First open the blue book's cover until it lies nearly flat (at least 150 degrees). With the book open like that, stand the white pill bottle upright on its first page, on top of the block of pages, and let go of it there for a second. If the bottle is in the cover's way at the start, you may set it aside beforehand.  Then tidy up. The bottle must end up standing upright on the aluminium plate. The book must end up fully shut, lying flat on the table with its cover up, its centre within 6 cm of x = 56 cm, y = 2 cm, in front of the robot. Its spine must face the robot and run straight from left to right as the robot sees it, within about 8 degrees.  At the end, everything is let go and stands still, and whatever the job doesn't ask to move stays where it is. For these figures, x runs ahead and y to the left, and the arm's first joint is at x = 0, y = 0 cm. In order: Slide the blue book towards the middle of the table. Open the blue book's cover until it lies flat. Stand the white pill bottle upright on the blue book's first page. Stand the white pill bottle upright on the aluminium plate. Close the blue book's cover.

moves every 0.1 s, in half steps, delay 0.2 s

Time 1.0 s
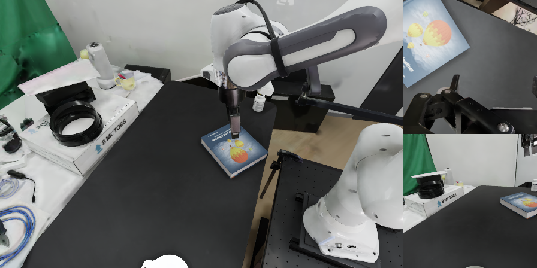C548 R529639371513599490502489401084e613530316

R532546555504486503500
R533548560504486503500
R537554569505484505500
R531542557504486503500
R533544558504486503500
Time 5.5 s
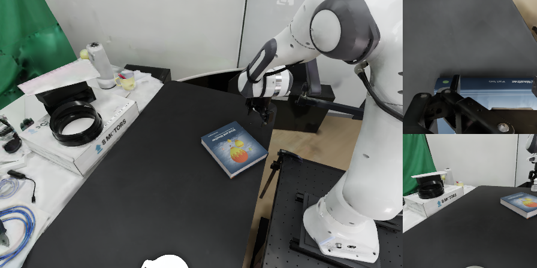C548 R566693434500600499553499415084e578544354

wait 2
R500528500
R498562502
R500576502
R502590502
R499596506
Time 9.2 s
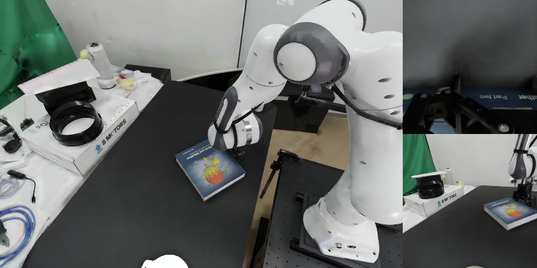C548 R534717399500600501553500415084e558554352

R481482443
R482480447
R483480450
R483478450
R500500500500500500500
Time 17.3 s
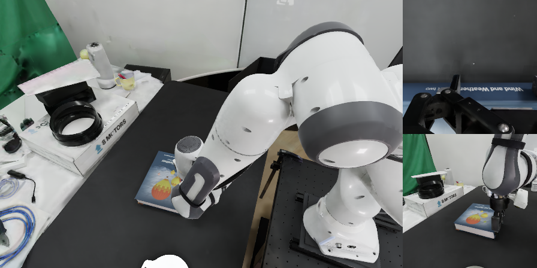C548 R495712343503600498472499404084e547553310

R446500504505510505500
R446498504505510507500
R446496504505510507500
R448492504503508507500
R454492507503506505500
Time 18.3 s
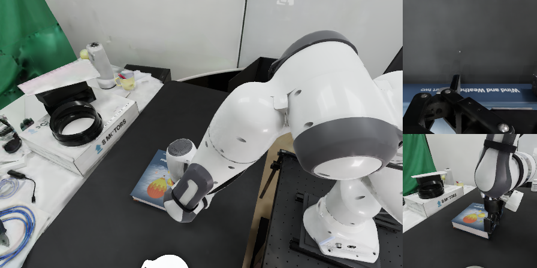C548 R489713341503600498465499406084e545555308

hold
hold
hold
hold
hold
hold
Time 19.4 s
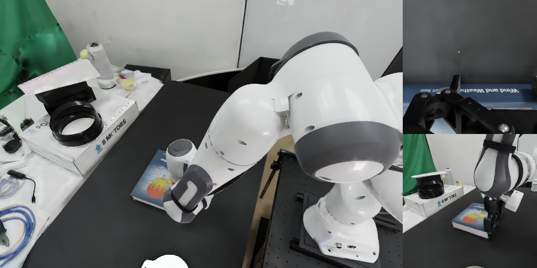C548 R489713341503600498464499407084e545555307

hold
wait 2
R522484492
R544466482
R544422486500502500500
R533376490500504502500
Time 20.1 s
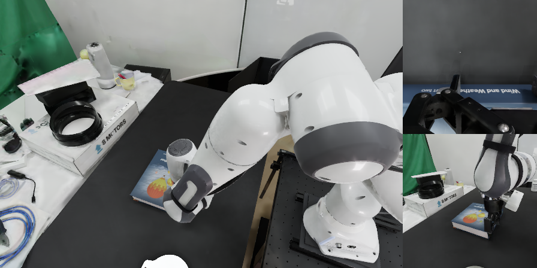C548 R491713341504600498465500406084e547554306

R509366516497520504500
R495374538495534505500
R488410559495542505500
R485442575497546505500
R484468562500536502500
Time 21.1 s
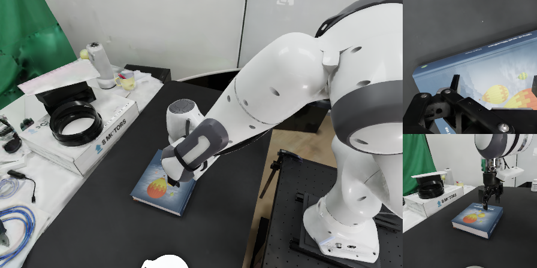C548 R486689358498600498437497422084e557545310

R464494570502538500500
R462494576502538500500
R460492580502542502500
R465494573502538500500
R464492578500540500500
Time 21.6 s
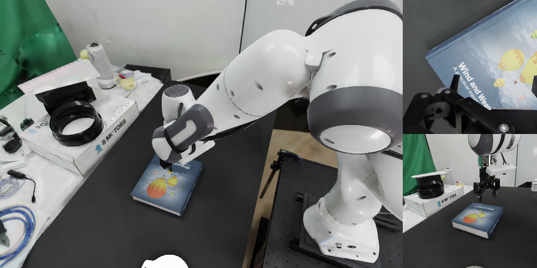C548 R480686371496600499422496438084e553548312

R461492584500542502500
R465494575500538502500
R464494578502538500500
R467494575502538500500
R467494573500538500500e470532529
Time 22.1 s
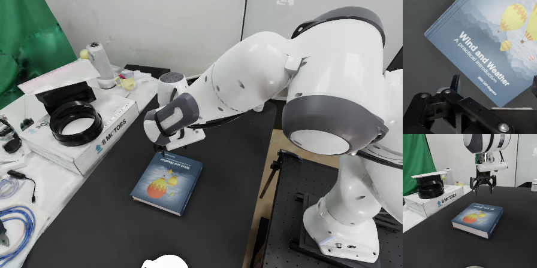C548 R474684384493600500410494456084e548552315

R475498554500528500500
R480498549500526500500
R481500543500524500500
R480500539500522500500
R483502535498520500500
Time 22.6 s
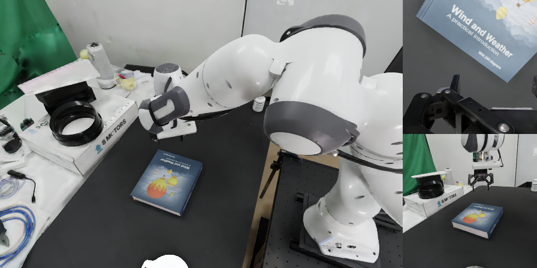C548 R470682394492600502404493472084e544556318

R485502534498520500500
R487502532498518500500
R490502531500518500500
R490502531500516500500
R490502529500516498500
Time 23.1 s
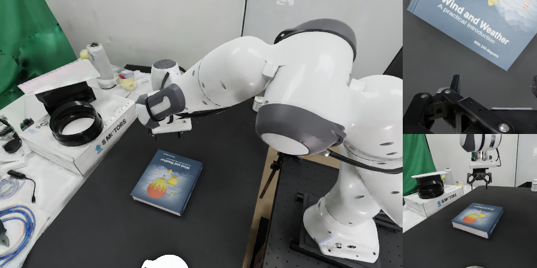C548 R467681399492600503402492479084e542558319

R493502523500514498500
R496502520500512498500
R498504518500510498500
R501504516498508498500
R501502515498508498500
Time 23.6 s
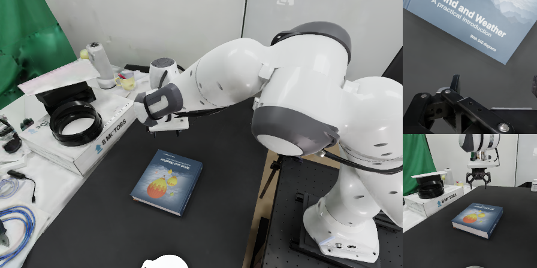C548 R466681401491600503402492483084e541559320

R501502515500506498500
R500502510
R501502504
hold
hold
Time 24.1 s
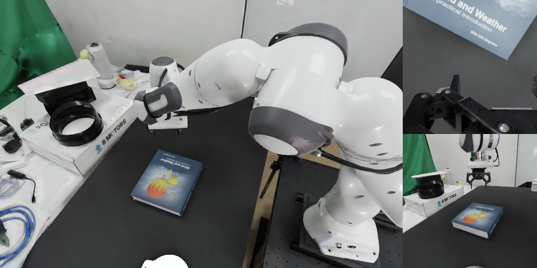C548 R466681403492600503401492487084e540560321

hold
hold
hold
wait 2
R481520504
R460542508
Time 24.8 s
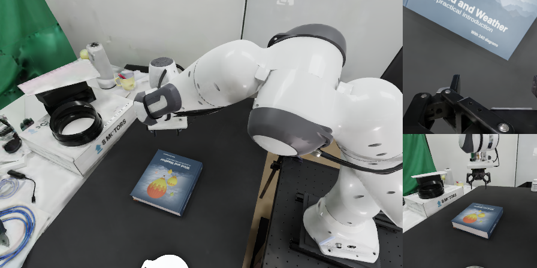C548 R466681403493600504401493487084e540561321

R448556514
R447576518
R451590519
R458582516
R469584512
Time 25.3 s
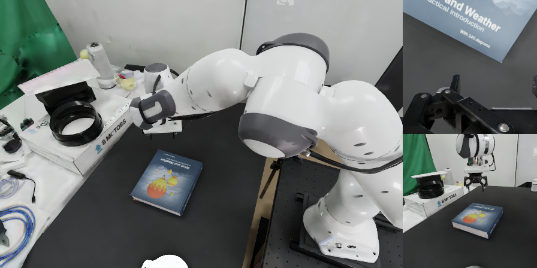C548 R460688403493600503401494486084e536566324

R478584510
R484582507501502506500
R487578506501502506500
R500560502501500506500
R511546498501498506500
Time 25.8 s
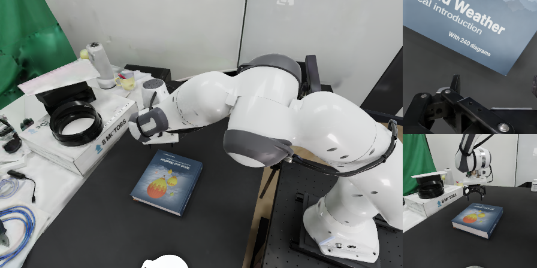C548 R458704404495600503401496487084e531577327

R524526493501498506500
R537514487501498506500
R548508483501498506500
R556502476501498506500
R546494474499496506500
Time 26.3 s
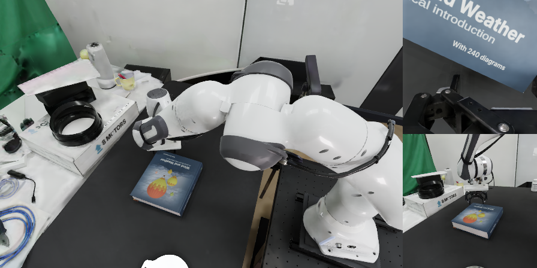C548 R461712404495600503401495488084e529581328

R536488474499496506500e518458491
R536488474
R534490474
R538478471496496501500
R545466470494496501500
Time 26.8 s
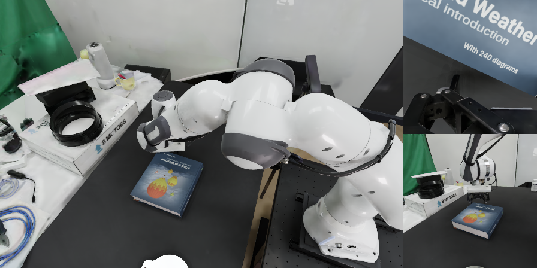C548 R463713404493600505401493489084e530579328

R549450467494496501500
R554438466496494499500
R560424463496494497500
R565416462497494495500
R574408458495496493500
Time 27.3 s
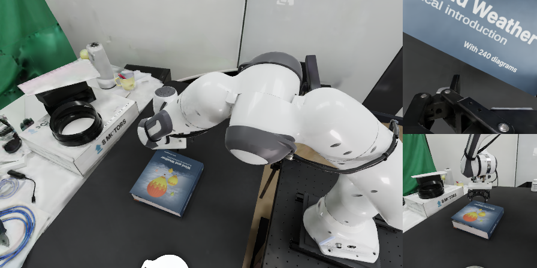C548 R464706404490599505401491489084e533573327

R583404453492498490500
R588402448490506490500
R591402443490514490500
R588404438487520491493
R583406433485524493493
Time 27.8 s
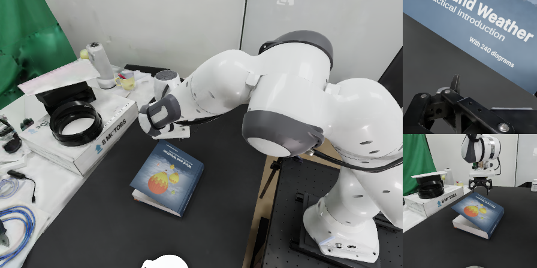C548 R469690402493600505401494490084e539562322

R578410426478524496473
R580416418474522497480
R581424412471516502467
R592436406469510504482
R598454405467504510477
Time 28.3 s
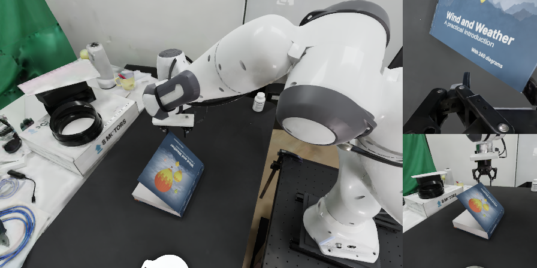C548 R478672395497600497400497505059e551550318

R602464406465502511490
R581478418471500511491
R584484427469498514500
R587488434466496518500e612458543
R574492445471494515500
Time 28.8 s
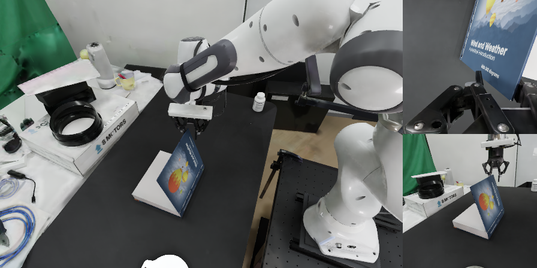C548 R493664385495598482401496510034e566539321

R579502452467490520500
R580510457462484525500
R561512461469486524500
R548520463470480527500
R534528462469474531500
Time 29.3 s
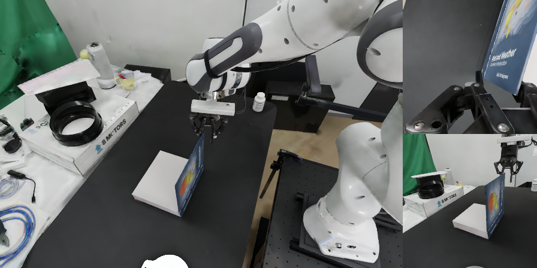C548 R509665380490592463401492507034e575536327

R525538458469466533512
R522550463471464533512
R513558464473462533528
R507560465475462534517
R501562464477462534524
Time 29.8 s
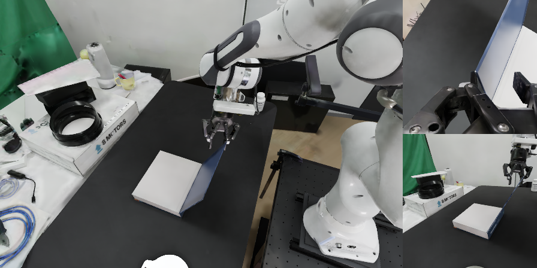C548 R516669374484582445403476492046e572538330

R499562463478462537512
R500560461480464539519
R501558464480466541512
R504554468479466543513
R507550475481468545500
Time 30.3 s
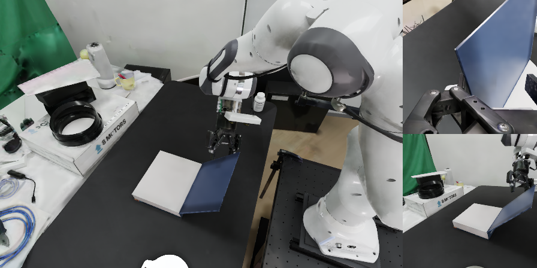C548 R520679366486569429414456474076e559546336

R506552481482468547500
R505556485484468548500
R500560488489474543500
R496558491493480535500
R493552493497486528500
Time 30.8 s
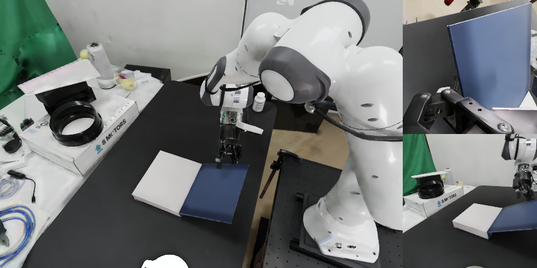C548 R525688361490557419435434462084e551555343

R489538494497490524500
R485530495498496520500
R482524496499498516500
R482522496499502514500
R482522496499502514500e495514513
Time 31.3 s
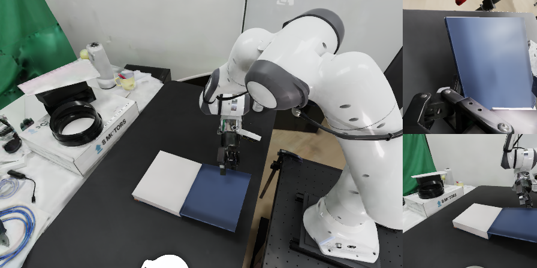C548 R528696360493554416447427457084e547563348

R484524497499502514500e497514514
R484526497499502514500
R486524497502504513500
R486520499502504511500
R488516500502504509500
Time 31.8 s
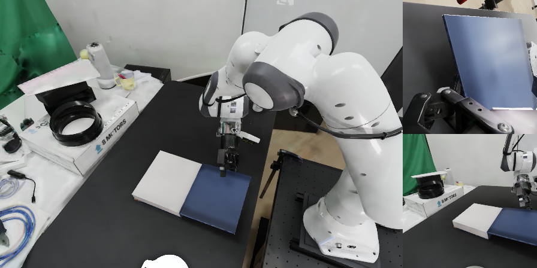C548 R527699360493553415449425457084e546565350

R487514502502504509500
R487514502502504509500
R487512502502504509500
R492512500502504509500
R496510499503502505500
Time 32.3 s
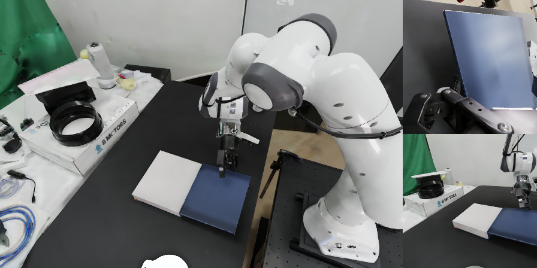C548 R526700360492553415450424458084e546566350

R500504500
R500500498
R501498496
R501496496
R501496496
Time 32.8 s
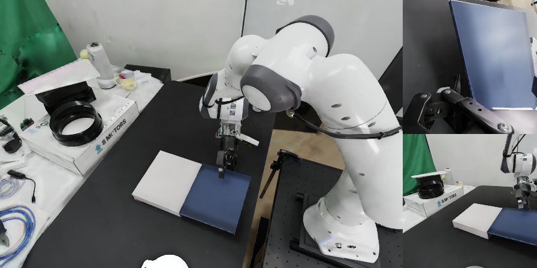C548 R526701360490553416451424457084e545566350

R501496496
R501496496
R501496496
R501496496
R501496496
R501496496
R498496498
R498496500
R498494500
R500494500
R500496500
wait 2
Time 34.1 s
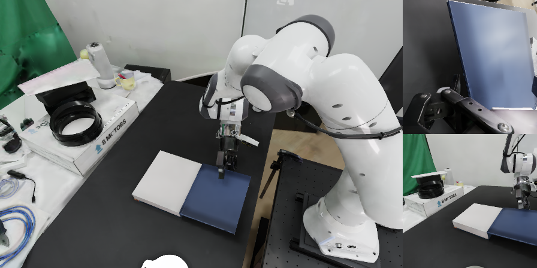C548 R526701360490554416452424457084e545566350

hold
hold
R513494529
R521488557
R520490553
R525484568
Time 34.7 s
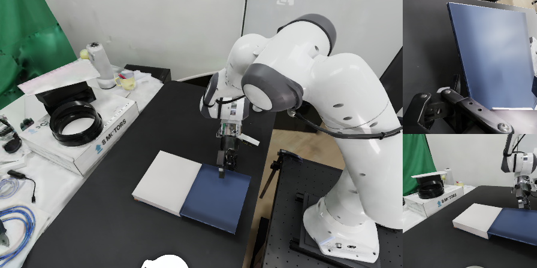C548 R526701361489554417451424457084e546566350

R531484578498492500500
R533486572496490499500
R537488581502486498500
R540492587507482495500
R544492594509480494500
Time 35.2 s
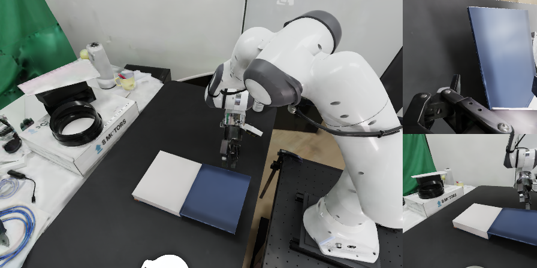C548 R530697372487557419451425455084e548565353

R535496572505482493500
R536498574507482493500
R541500580509480494500e506520530
R547498593514478493500e506520530
R539502579511482494500
